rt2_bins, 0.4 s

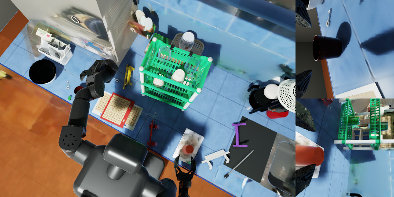R 231 -306 104, 93 30 -23, 31 -95 2, 76. L 315 545 90, -66 37 -65, -49 -87 0, 92. Camera 124 -81 1435, 24 12 -96, 46 -89 0

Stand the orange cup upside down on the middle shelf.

0 126 113 119 129 132 121 50 128 128 128 128 128 128 7
